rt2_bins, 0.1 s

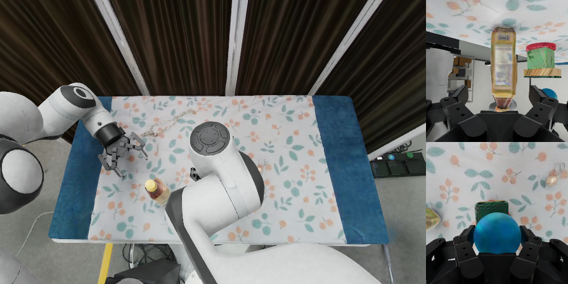R 389 20 182, 2 -2 -100, 10 -99 3, 61. L 405 300 136, -63 -72 -29, 76 -65 -3, 85. Camera 231 -10 864, 38 8 -92, 15 -99 -3

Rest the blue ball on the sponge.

0 126 128 128 128 128 128 193 128 129 129 128 128 128 0
